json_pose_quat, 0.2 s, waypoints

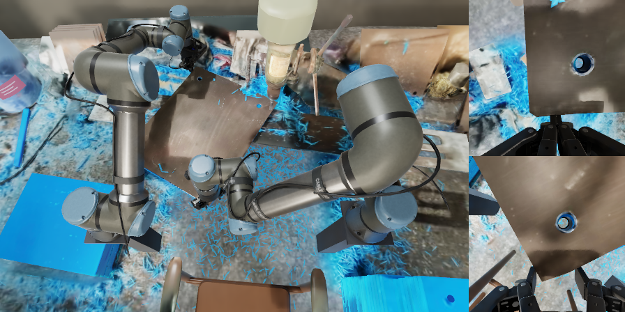R 74 96 18, 0 0 -100, 56 -83 0, 56. L 745 231 20, 0 1 -100, -86 50 1, 1. Camera -228 -15 1005, 45 2 -89, 1 -100 -2
{"right": {"position": [0.074, 0.096, 0.018], "rotation": [0.001, -0.956, -0.293, -0.002], "gripper": 0.056}, "left": {"position": [0.745, 0.231, 0.020], "rotation": [0.000, 0.498, -0.867, -0.004], "gripper": 0.001}}

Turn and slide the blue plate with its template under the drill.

{"right": {"gripper": 0.055}, "left": {"position": [0.744, 0.226, 0.018], "rotation": [-0.002, 0.492, -0.871, -0.002], "gripper": 0.000}}
